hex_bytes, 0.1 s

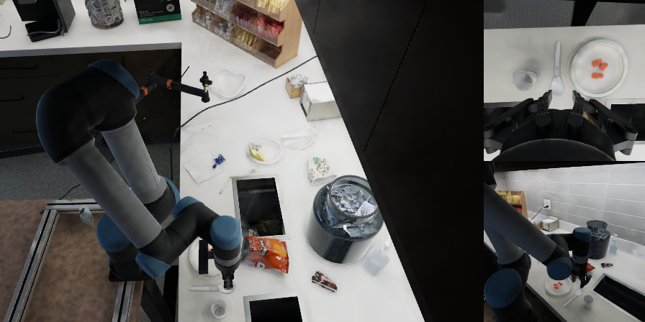R -33 1064 421, 0 100 0, -6 0 100, 45. Camera 1128, 1 77 64, 100 -1 0

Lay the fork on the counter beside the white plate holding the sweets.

7E296B7EB8008007A9777
